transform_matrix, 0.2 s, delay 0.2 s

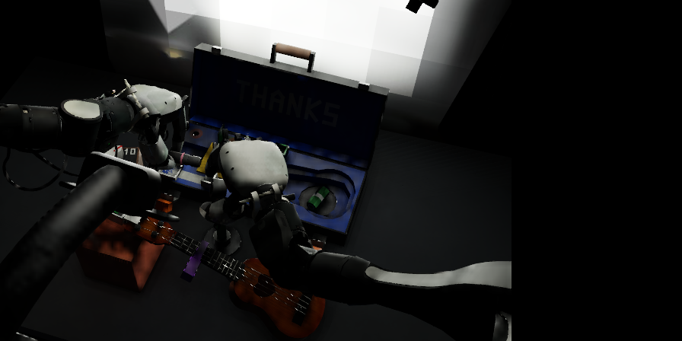R 409 54 154, -7 92 -38, 91 21 36, 42, tips -48 -105 67, -48 -38 72, -30 -74 2, -42 -74 -12, -52 -71 -29. L 484 153 111, -4 -42 -91, 100 4 -6, 17, tips 12 -90 76, 12 -47 77, 18 -73 14, 36 -72 6, 55 -70 -2. Camera -148 -204 938, 60 20 -77, 31 -95 0
right matrix: -0.415 0.907 -0.069 0.409 0.315 0.214 0.924 0.054 0.853 0.362 -0.375 0.154; gripper: 0.042; thumb: -0.048 -0.105 0.067; index: -0.048 -0.038 0.072; middle: -0.030 -0.074 0.002; ring: -0.042 -0.074 -0.012; little: -0.052 -0.071 -0.029
left matrix: -0.062 0.997 -0.041 0.484 0.907 0.039 -0.420 0.153 -0.417 -0.063 -0.907 0.111; gripper: 0.017; thumb: 0.012 -0.090 0.076; index: 0.012 -0.047 0.077; middle: 0.018 -0.073 0.014; ring: 0.036 -0.072 0.006; little: 0.055 -0.070 -0.002

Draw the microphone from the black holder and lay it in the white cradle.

right matrix: -0.324 0.935 -0.145 0.413 0.287 0.243 0.927 0.050 0.901 0.259 -0.347 0.154; gripper: 0.047; thumb: -0.048 -0.104 0.067
left matrix: -0.001 0.998 -0.065 0.502 0.901 -0.028 -0.432 0.141 -0.433 -0.059 -0.899 0.083; gripper: 0.000; index: 0.012 -0.046 0.077
